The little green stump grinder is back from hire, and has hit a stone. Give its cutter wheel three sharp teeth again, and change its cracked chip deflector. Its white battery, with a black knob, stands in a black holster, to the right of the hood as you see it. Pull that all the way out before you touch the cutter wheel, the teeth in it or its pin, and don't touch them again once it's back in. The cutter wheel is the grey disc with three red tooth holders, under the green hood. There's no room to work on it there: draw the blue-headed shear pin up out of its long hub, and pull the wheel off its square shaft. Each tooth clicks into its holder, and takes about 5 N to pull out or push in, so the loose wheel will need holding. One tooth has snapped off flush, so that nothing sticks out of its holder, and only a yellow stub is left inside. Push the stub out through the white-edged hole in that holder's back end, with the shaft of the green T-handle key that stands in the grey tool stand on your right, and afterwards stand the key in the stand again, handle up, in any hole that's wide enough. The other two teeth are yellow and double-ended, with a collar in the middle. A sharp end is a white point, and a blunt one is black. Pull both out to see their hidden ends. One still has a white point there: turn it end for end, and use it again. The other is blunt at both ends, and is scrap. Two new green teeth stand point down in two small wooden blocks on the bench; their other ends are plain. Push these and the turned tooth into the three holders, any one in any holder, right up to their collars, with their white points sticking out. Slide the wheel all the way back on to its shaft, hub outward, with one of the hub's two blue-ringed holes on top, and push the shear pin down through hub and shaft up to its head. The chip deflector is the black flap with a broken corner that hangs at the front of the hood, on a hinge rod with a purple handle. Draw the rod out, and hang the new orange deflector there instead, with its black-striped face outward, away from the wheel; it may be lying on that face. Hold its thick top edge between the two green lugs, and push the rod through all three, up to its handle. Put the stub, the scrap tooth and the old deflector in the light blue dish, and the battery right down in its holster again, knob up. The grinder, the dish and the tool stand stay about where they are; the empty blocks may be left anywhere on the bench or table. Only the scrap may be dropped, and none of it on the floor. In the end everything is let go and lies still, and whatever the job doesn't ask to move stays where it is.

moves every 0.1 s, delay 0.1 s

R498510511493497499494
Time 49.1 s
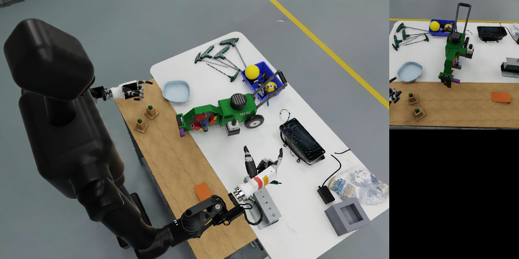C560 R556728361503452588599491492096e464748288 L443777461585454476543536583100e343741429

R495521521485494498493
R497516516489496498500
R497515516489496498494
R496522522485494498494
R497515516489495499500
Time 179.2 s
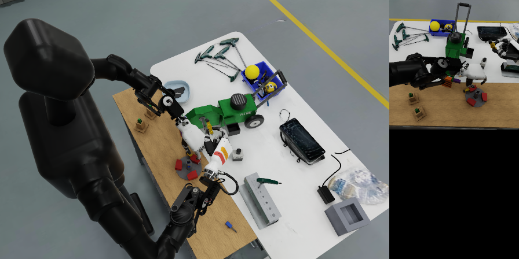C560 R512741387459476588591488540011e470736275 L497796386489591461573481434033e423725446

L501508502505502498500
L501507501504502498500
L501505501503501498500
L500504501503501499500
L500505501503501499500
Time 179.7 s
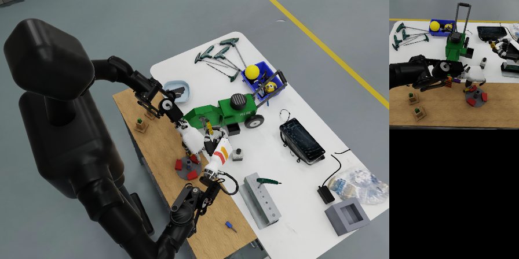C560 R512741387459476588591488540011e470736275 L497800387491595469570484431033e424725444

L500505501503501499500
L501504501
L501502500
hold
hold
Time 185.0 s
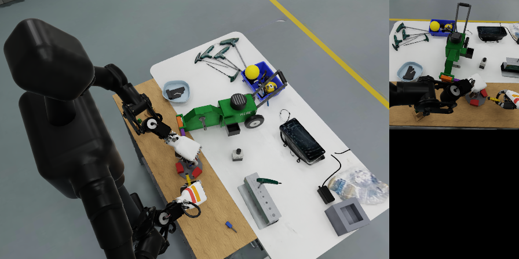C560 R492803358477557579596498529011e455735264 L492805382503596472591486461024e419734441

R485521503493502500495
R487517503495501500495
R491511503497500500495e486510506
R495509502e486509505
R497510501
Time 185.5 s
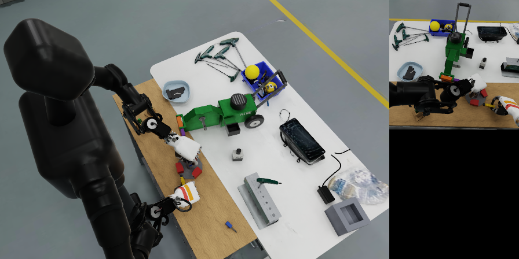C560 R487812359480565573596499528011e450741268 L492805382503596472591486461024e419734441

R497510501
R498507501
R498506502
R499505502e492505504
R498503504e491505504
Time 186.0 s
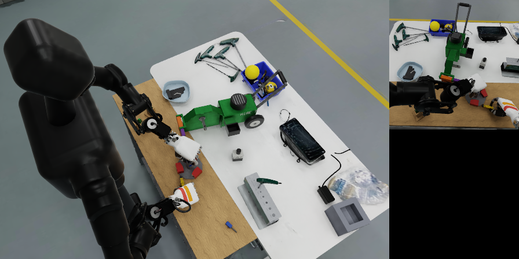C560 R486816360480565573596499527011e448743270 L492805382503596472591486461024e419734441

R497502504
R497501504
R498501501
hold
hold
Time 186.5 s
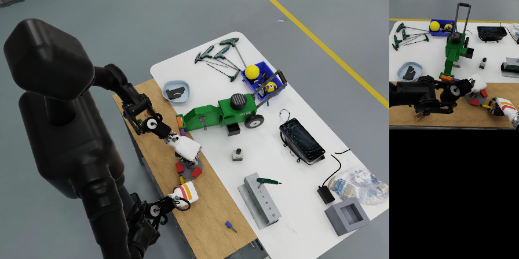C560 R486816361480565574596499527011e446745272 L492805382503596472591486461024e419734441

hold
R498499502
R497498504500501500495
R497498508
R496498509
R497499507
R498499507e491505505
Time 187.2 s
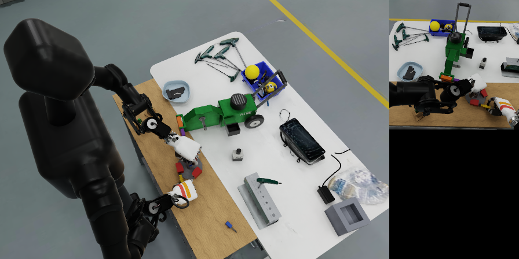C560 R485816364481565574597499526011e445746273 L492805382503596472591486461024e419734441

R498499508e490506506
R497500506
R498500504
R498500502
R498500502
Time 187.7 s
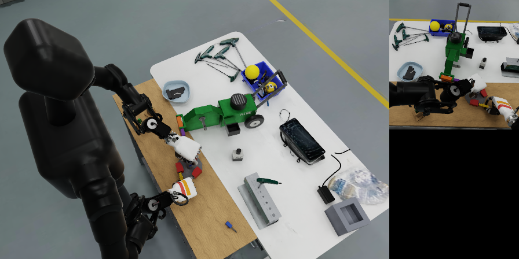C560 R484816366481565574597499526011e443748275 L492805382503596472591486461024e419734441

R498500502
R498500501
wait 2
R498499503
R497499505499500500495
R497499506
R497499507499500500495
R496500507e490505507
R496499507e489505507
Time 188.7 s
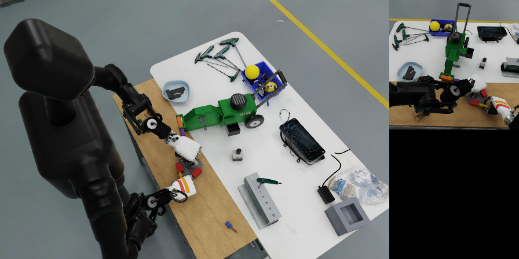C560 R484816368482566572597499526011e442749277 L492805382503596472591486461024e419734441

R496500507
R496500508
R496501508504499502495
R496502507507498503495
R497500506503499501495
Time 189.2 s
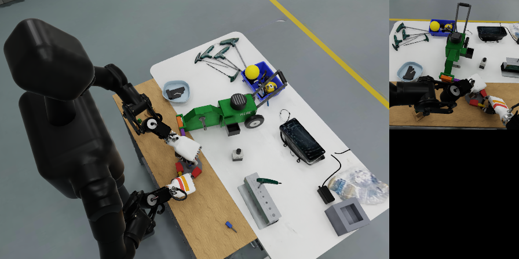C560 R483816371480564575597500526011e440750279 L492805382503596473591486461024e419734441

R498499504496500499495
R498498504497500499495
R498499503
R498499502
R498499502
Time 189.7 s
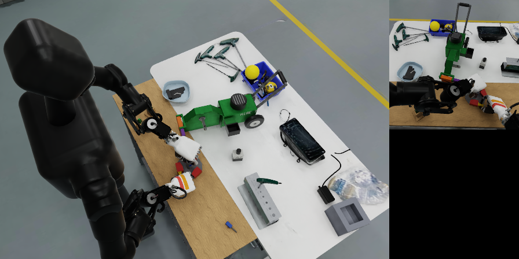C560 R483816372481565574597499526011e440751280 L492805382503596472591486461024e419734441

R498499502
R498499502
R498499502
R498499502
R498499502
R498499502
R498499502
R498499502
R498499502
R498499502500500500521
R498499502500500500521
R498499502500500501510
R502501498
R502501498
R502501499
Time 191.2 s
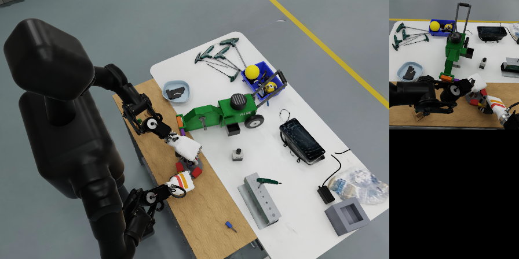C560 R482815373480565574597500526019e440751280 L493805382503596472591486461024e419734441

R503492494
R505482490
R506478488500500499500
R505479488
R516481489496495496500e502494490
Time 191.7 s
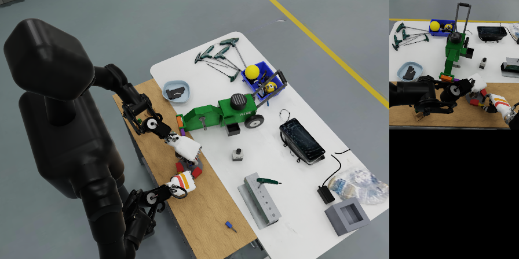C560 R483809370480565573596499527019e441749276 L493805382503596472591485461024e419734441

R528482490492490492500e512495494
R525487494495494493500
R525486495495493492505
R528485494492489491505
R526486495494492492500
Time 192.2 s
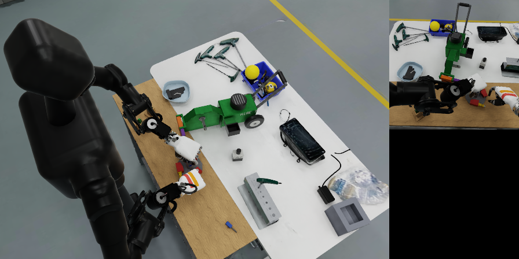C560 R493802366477575563591493541020e447746273 L493805382503596472591486461024e419734441

R526486496494493492500
R529484494492490491500e522491499
R526485496494492493500
R526485495494492493500
R529484494492490491500
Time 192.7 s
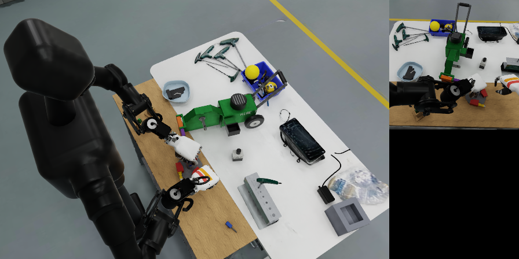C560 R506795363478585548581488558021e459741272 L492805382503596472591486461024e419734441

R527487494494493492500
R526487495494493492505
R530485493491490491505
R525487494493492493500
R526487494494493493500
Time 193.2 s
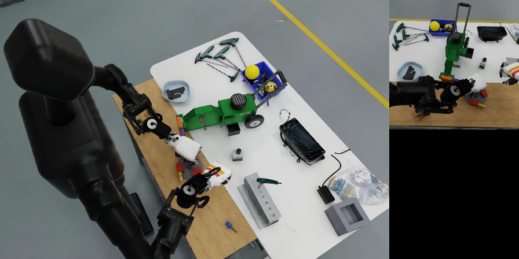C560 R518789361483592535569486571022e469734271 L492805382503596472591486461024e419734441

R529485493492490491500e525475500
R526487494494493492500e522477500
R527486494493492492500
R529485494491489491500
R526485495494493492500
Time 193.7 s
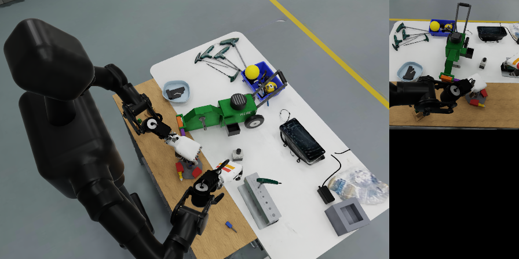C560 R529783358491597521555487583023e478725272 L492805382503596472591486461024e419734441

R525486495494493493505
R529485493492490492505e518474505
R526486495494493493500e516475504
R525485495494493492500
R524486496494491492500
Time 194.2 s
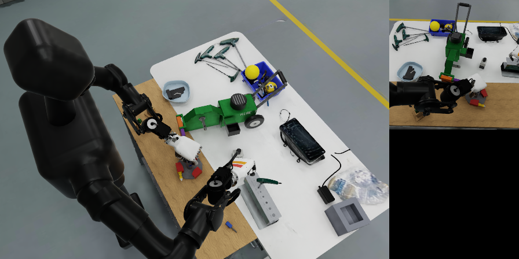C560 R541776355501600508540492591024e486715274 L492805382503596472591486461024e419734441

R525486495494493493500
R515492497497497496500e508482504
R512492498498497496505e508481503
R514491496496496495505
R514491497497496496500
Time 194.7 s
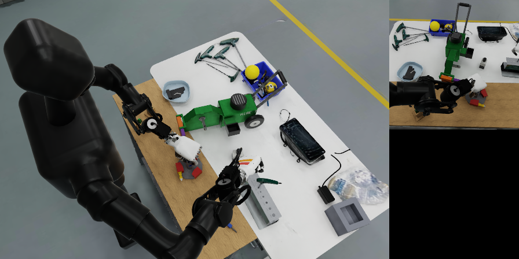C560 R549772354509600501530497595025e490708276 L492805382503596472591486461024e419734441

R511494498498497497500
R509495499498498497500e505487504
R508495500499497498500e506485505
R510493498498497497500
R510494498498498497500
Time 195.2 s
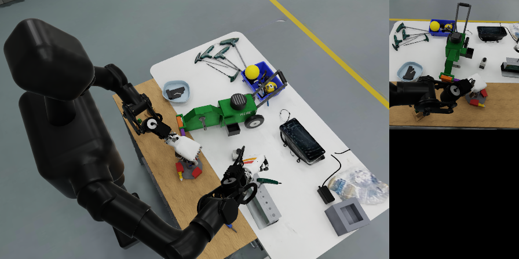C560 R554770353513599497524500597026e492704278 L492805382503596472591486461024e419734441

R506496499
R503498500
R502499500e502493502
Re502493502
R503497499
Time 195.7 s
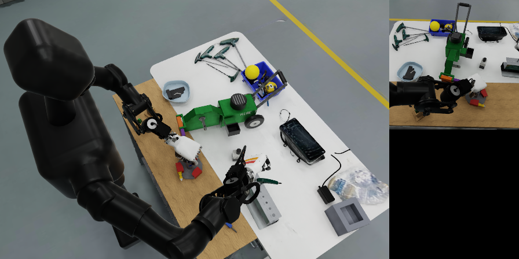C560 R555769352515599496522501597026e492702279 L492805382503596472591486461024e419734441

R502498500
hold
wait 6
R510500497
R517501494
R517502494
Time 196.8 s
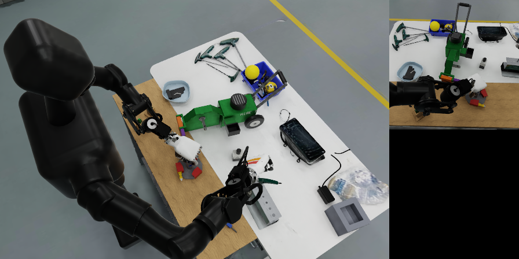C560 R558769351515599496523500597026e493701280 L492805382503596472591486461024e419734441

R510507498
R505510500e504497508
R501512500e504495507
R502505500
R501504501
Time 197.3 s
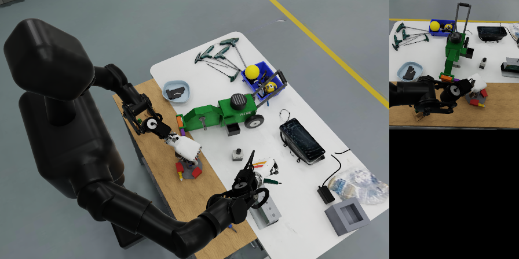C560 R562772350515599496523500597026e495701283 L492805382503596472591486461024e419734441

R500506501
R500508500
R500509499
R500508499e503497505
R499505500e502495504
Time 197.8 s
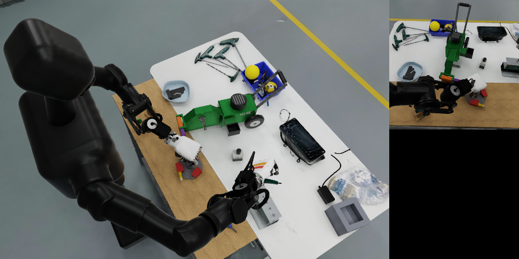C560 R563775350515599496523500597026e495702284 L492805382503596472591486461024e419734441

hold
R500499502500499500471
R499501501500499500471
R499501501500499500491
R499501500500500500491
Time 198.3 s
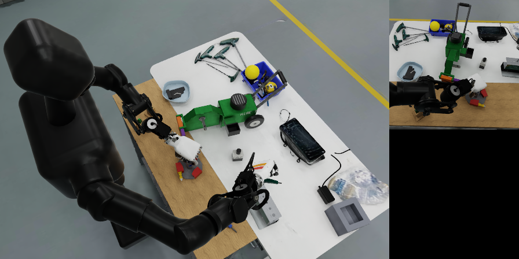C560 R563776350516599496522500598015e495701285 L492805382503596472591486461024e419734441

R499500500500500500491
R499500500
hold
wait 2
R500488500
R501476500
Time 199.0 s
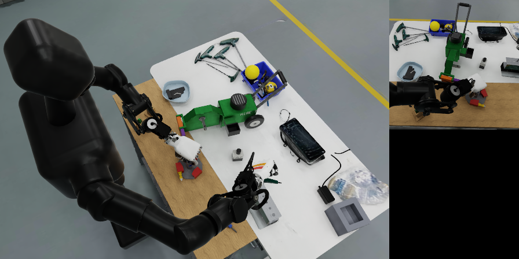C560 R563775350515599496522501598015e495700285 L492805382503596472591486461024e419734441

R504467501
R504466501
R503465501
R503465501
R503466501
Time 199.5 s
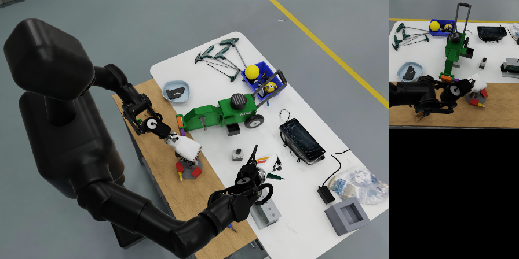C560 R563761350515599495522501598015e494694282 L492805382503596472591486461024e419734441

R503466501
R503466501
R503466501
R503479501
R502491502
